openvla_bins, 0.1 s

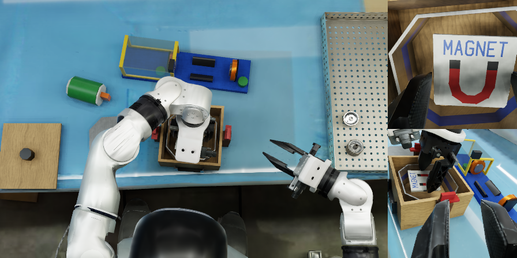R 152 41 801, -81 -46 36, 47 -88 -5, 23. L -9 21 912, -6 39 92, -99 -15 0, 60. Camera 955, 0 -24 -97

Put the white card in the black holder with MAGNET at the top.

128 128 128 128 128 128 73 128 125 120 129 128 124 164
